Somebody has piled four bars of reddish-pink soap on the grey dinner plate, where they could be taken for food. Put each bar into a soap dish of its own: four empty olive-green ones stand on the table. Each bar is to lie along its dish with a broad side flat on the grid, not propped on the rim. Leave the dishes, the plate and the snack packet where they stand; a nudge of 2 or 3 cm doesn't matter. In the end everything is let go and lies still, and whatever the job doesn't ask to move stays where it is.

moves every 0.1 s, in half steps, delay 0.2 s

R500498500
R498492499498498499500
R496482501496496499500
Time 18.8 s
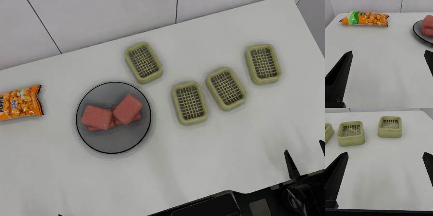C572 R590696293473504596596503527097 L424693245469502595595497531097

R493472502494494500500
R490464505492492499500
R487456508490490499500
R481450513489490496500
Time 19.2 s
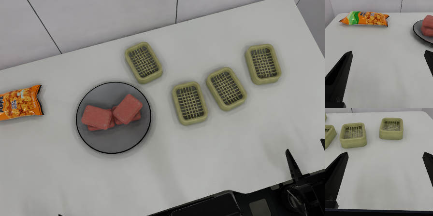C572 R589691293470507595596503529097 L424693245469502595595497531097

R475444517487488496500
R473440525485488495500
R464436532485486495500
R453436539483484494500
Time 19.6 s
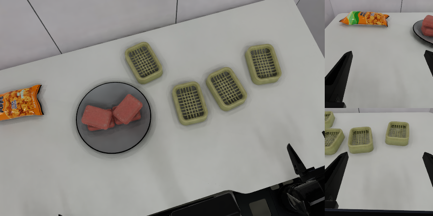C572 R585681296465515592593504535097 L424693245469502595595497531097

R446440548484484492500
R434442554482484492500
R416448557482480492500
R404456561482480490500
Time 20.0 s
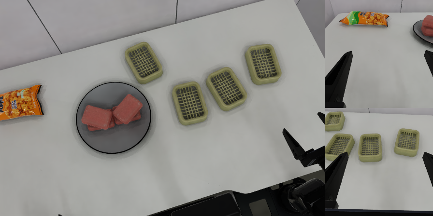C572 R576668305457526586590504543097 L424693245469502595595497531097

R395468564483482488500
R382478564483482486500
R371490561483480486500
R362504554483480486500
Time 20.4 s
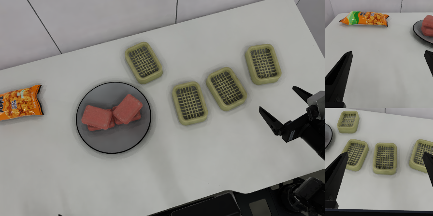C572 R557661317449538578584503553097 L424693245469502595595497531097

R356518547484482484500
R351532537486482485500
R348544528488482486500
R351556517489484484500
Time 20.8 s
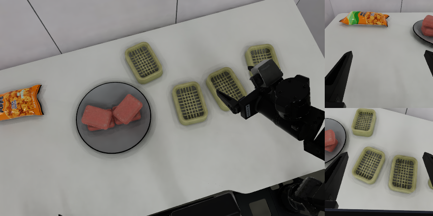C572 R531662326445550567578502563097 L424693245469502595595497531097

R355564507489484484500
R360572496490484484500
R369578489492484485500
R378582479494486485500
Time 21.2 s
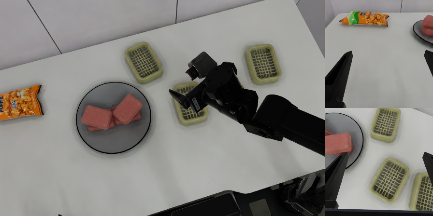C572 R505673329444559558571499570097 L424693245469502595595497531097

R393580473494488487500
R405576469493488489500
R420570469497488491500
R433562472499490491500
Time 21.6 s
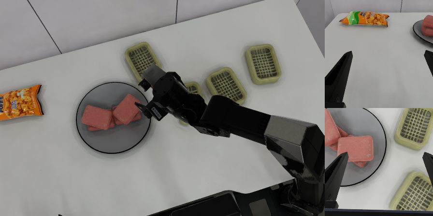C572 R484687326445566551565497576097 L424693245469502595595497531097

R447552474498492493500
R463538479497494495500
R478524484
R489510490
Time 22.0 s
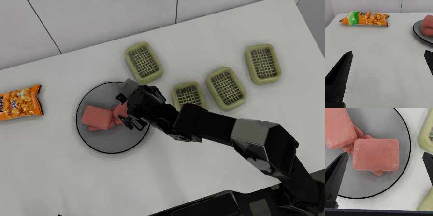C572 R474698322446570547561494579097 L424693245469502595595497531097

R496500494
R497500495
R497500495
R497500495
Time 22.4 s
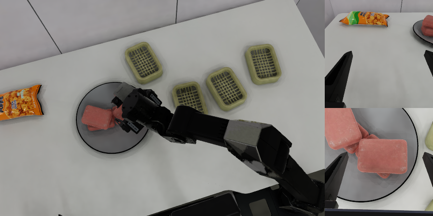C572 R473698321446570546561495579097 L424693245469502595595497531097

R497500495
R499500496
R499500496
R497502495
R497500495
R497500495
R497500495
R497502495
R499502496
R495516496500502500500
R492532498500504500500
R492548498
R492562499
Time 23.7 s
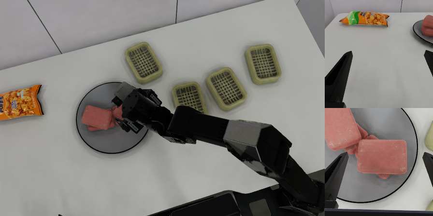C572 R473700322446569548562495578097 L424693245469502595595497531097

R494550498
R496534499
R498516499500500500465
R499504497500500500465
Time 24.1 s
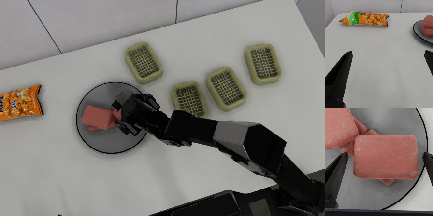C572 R472709322447570547562494578097 L424693245469502595595497531097

R499502497500500500478
R499500497500500500484
R499500497500500500484
R499500497500500500484
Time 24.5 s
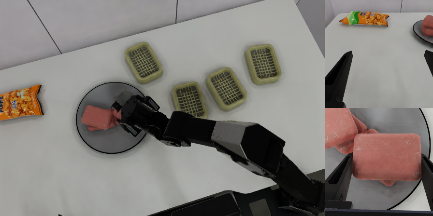C572 R472709322447570547562495578079 L424693245469502595595497531097

R499502497
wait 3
R499488497
R501476498
R512456502499490502490
R525438508500478506490
R565444526501456511490
R600466541500440513490
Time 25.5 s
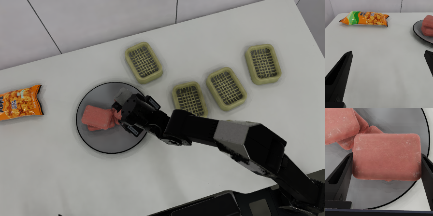C572 R474705321444572542555495583079 L424693245469502595595497531097

R631494551498438508490
R634506554498436508490
R627508550496438507490
R621508548496442507490
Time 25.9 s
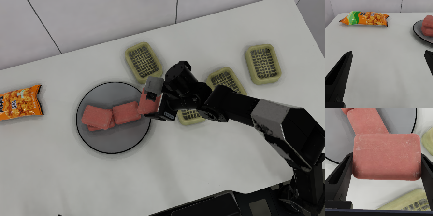C572 R493703327427568507508498600079 L424693245469502595595497531097

R586504539496460507490
R555502533494478504490
R522500516499488502490
R506496508
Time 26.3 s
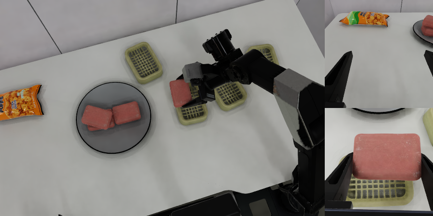C572 R512704333426565481476501597079 L424693245469502595595497531097

R499494502
R500494500
R500494500
R500494500
R500494500
R499494502
R500494500
R500496500
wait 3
R509500492
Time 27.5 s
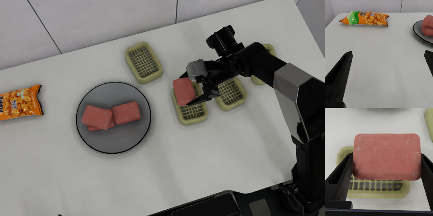C572 R512704334427565480475501597079 L424693245469502595595497531097

R517504487
R525522481
R526538479
R518546485
R508542494
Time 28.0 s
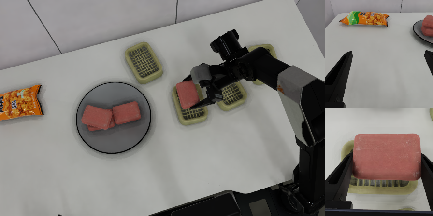C572 R516708331426565481474499597079 L424693245469502595595497531097

R500528500
R500520500
R500510500498498499514
R499504502498498499507
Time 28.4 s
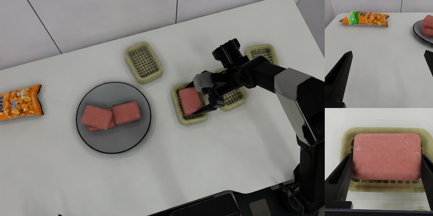C572 R517714330426565480474500597079 L424693245469502595595497531097

hold
R500504500
R500506500
R500506500
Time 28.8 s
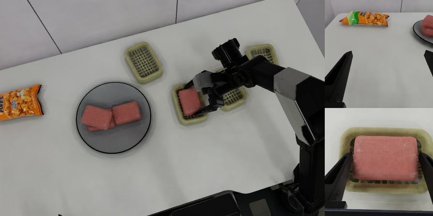C572 R517713330426565480474500596086 L424693245469502595595497531097

R500506500
R500506500
R500506500
R500504500
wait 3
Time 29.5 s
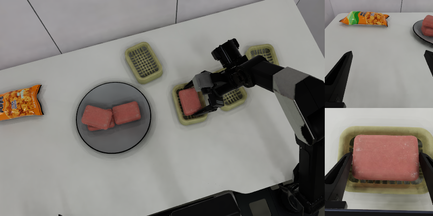C572 R517714330427565480474500596086 L424693245469502595595497531097

R500492500
R500484500
R500462500
R500446500
R476428496503508505493
R453424491499514508493
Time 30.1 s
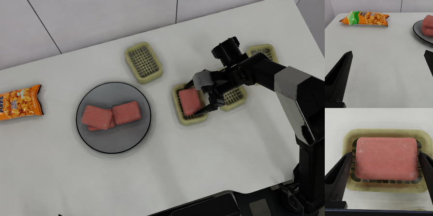C572 R517709330427565479474502596086 L424693245469502595595497531097

R409446476500518513500
R377470470499524515500
R360492458498524514500
R356504453496524513500
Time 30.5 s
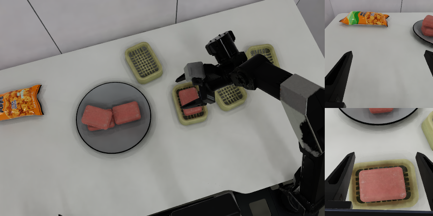C572 R502697329420559491491503600079 L424693245469502595595497531097

R353508454494524513500
R353512454494524513500
R358508458496522513500
R364504458496520513500
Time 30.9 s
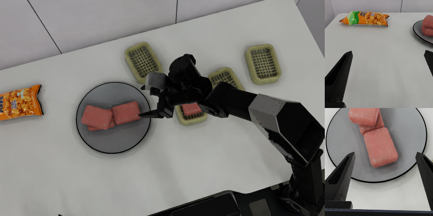C572 R475698323415552506512508599079 L424693245469502595595497531097

R401502468497514510500
R432502476500508506500
R470500490
R487496494
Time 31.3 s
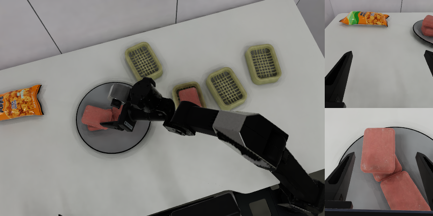C572 R455700317413547515522511597079 L424693245469502595595497531097

R497498495
R499498496
R499498496
R499498497
R499498497
R499498496
R499500496
R499500496
R499498497
R499498497
R499500496
R492512493
R484526491500502500500
R478544489
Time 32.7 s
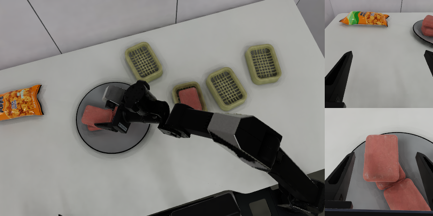C572 R454699317412546516523511597079 L424693245469502595595497531097

R478558489
R485548493
R491534495
R493512496499502497460
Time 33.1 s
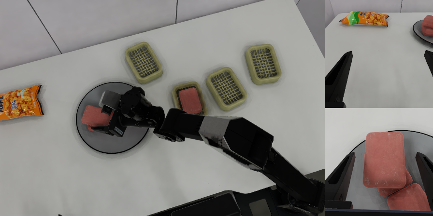C572 R450708316413546516524511597079 L424693245469502595595497531097

R496500494500502500460
R497498495500500500473
R499498496500500500484
R499498496500500500484
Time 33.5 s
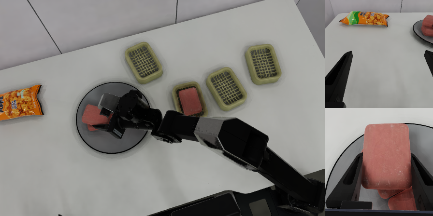C572 R450710316413547517525511596055 L424693245469502595595497531097

R499498496500500500484
R497498495
R497498495
R499498496
R499498496
R499500496
R499500496
R499498496
R499498496
R499498496
R499498496
R499498496
R499498496
R497498495
R497486495
R499476496
R509454511502508501490
R518432529502518501490
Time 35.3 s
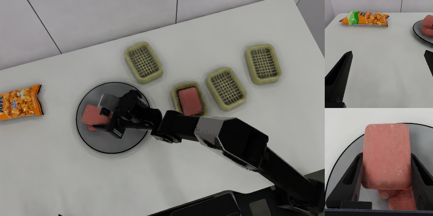C572 R450710316414549516525512596055 L424693245469502595595497531097

R542438571504540499490
R563454609507556498490
R582486630506564494490
R587502632505566491490
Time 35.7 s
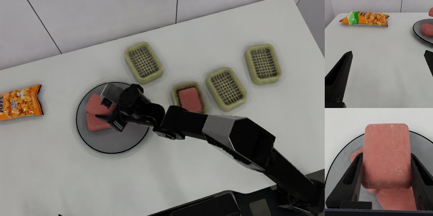C572 R457701328422550538548508587055 L424693245469502595595497531097

R582506624503562490490
R575502617504560493490
R554496587506544496490
R536496558503528497490
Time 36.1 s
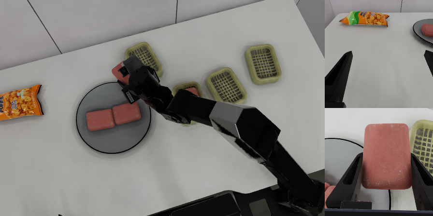C572 R474704352450554568581502558055 L424693245469502595595497531097

R514492528502512501490
R503490509
R499488502
R499488502
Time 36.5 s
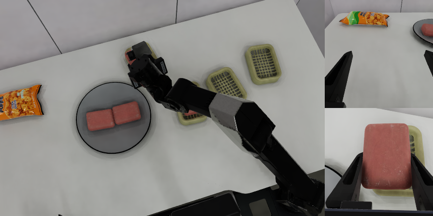C572 R478705359460554574587499549055 L424693245469502595595497531097

R499488502
R499490502
R499488502
R499488502
R499488502
R499490502
R499490502
R499492502
R499492502
R501492503
R500492500
R500494500
R500494500
R500494500
R500494500
R500494500
R500496500
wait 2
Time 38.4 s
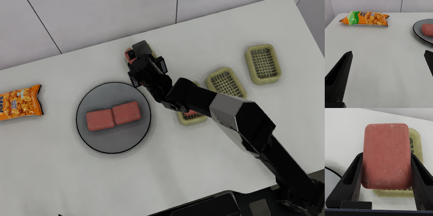C572 R478703359459553574588500548055 L424693245469502595595497531097

hold
R507504511
R512508521500502500490
R518526529
R518544529498504499490
R513556517
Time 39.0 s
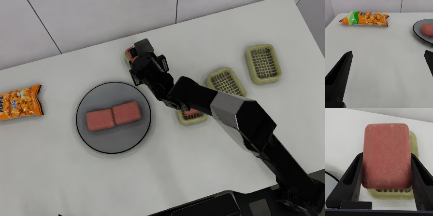C572 R480704362460552575588501547055 L424693245469502595595497531097

R506556506
R501542498
R498524499
R498510499500500500514
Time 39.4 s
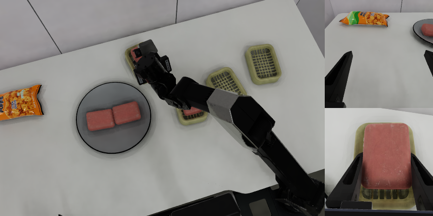C572 R482713365462554575589500545055 L424693245469502595595497531097

R498506499500500500505
R499508497
R499510497
R499510497
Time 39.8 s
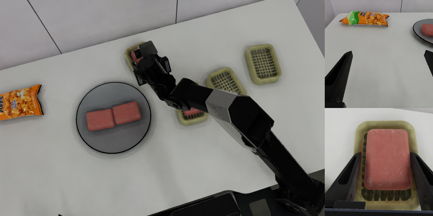C572 R481713365461552576589501545060 L424693245469502595595497531097

R501510496
R501512496
R499510497
R499510497
R499512496
R501512496
R501514496
R501512498
R501512498
R501512498
R499512496
R499512496
R501514496
R501514498
R501512498
R499504496
R499498496
R501478498
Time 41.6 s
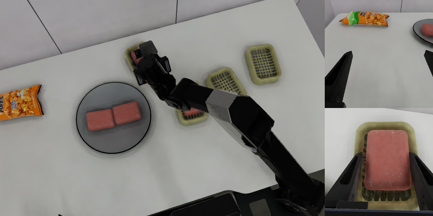C572 R481712365461552576589501545060 L424693245469502595595497531097

R501460498
R496448488499486497519
R494446481499472497519
R490466459495456496511
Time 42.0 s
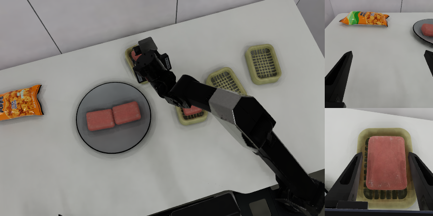C572 R481705364459553574588500548067 L424693245469502595595497531097

R491484442493444496500
R488508427492436493500
R489518425494436494500
R489526425494434494500
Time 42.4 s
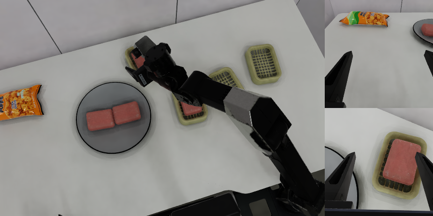C572 R477698353435555552563501578078 L424693245469502595595497531097

R490530423492434493500
R491530425490434492500
R489530425492434493500
R486528432492438493500
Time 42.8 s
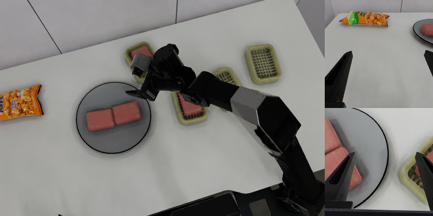C572 R474701337420558514519503598078 L424693245469502595595497531097

R488530435492442493500
R490526455494460494500
R494520468494474494500
R495514482495486496500
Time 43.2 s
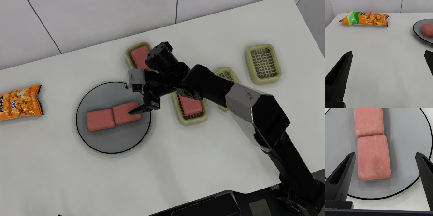C572 R472704326422560482482505598078 L424693245469502595595497531097

R497510491496494499500
R500510494
R500512494
R500510494
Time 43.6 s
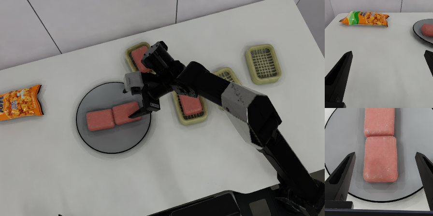C572 R472704324423560478477506597078 L424693245469502595595497531097

R500510494
R500510494
R500512494
R500510494
R500510494
R500510494
R500512494
R500510494
R497526489499500497500
R495542484
R494560479
R494566481
R496556486
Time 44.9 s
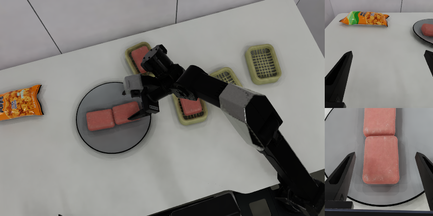C572 R470709323423560478477505597078 L424693245469502595595497531097

R497546489496500494500
R499528491497500497461
R500516494499498497461
R502512492497498497474
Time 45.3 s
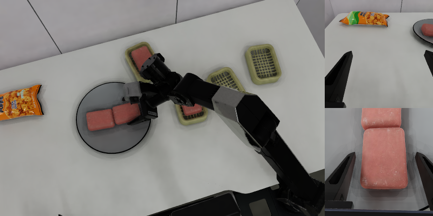C572 R470716322423560478477506597065 L424693245469502595595497531097

R502510494497500497485
R502510494497500497485
R500510494499498497485
R500512494
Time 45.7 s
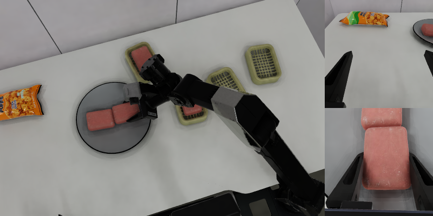C572 R470716322423560478477506597055 L424693245469502595595497531097

R502512494
R502510494
R502510494
R502510494
R500512494
R500512494
R502510494
R502510494
R500510494
R500512494
R502512494
R502510494
R502498494
R500488494
R506460496499504497490
R509432499500508500490
R554424507503532503490
R597432519506554506490
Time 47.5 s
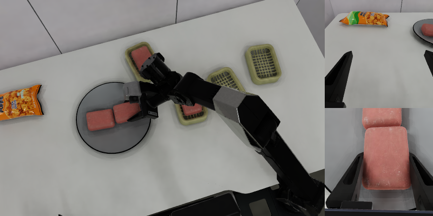C572 R471711322424562480481508598055 L424693245469502595595497531097

R639460520505566504490
R658478526505574504490
R668490526505576504490
R670492526507576504490
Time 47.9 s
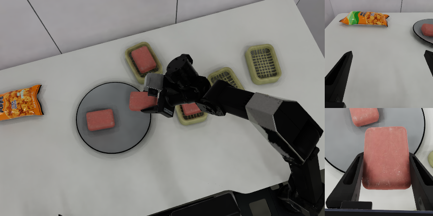C572 R490701327421559515521503598055 L424693245469502595595497531097

R663494524507572504490
R652500525505570504490
R644510524504566501490
R634518523506562502490
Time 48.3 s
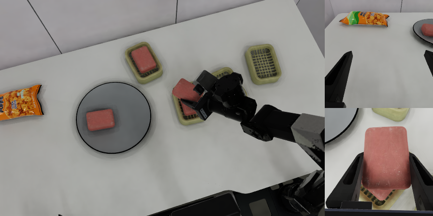C572 R522700333439556556568501573055 L424693245469502595595497531097

R594518516504544501490
R561516507500528500490
R526508504500512500490
R510504501
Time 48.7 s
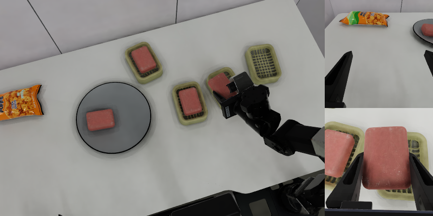C572 R542703337460554575588500547055 L424693245469502595595497531097

hold
hold
hold
hold
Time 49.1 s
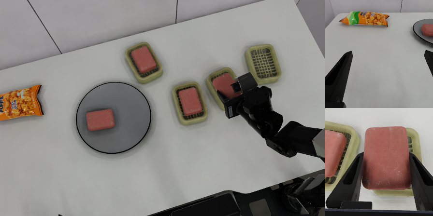C572 R543703337462553575589500545055 L424693245469502595595497531097

R504504512
R510506522500502500490
R516524528500506500490
R515538530
R511548518
R507550504
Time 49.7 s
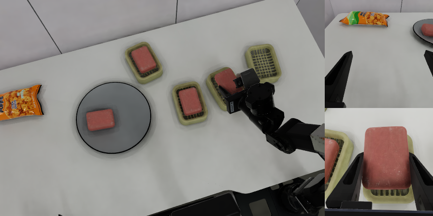C572 R545705342462551577590501543055 L424693245469502595595497531097

R501536498
R499524497
R498512499498500499514
R498506499499500497506
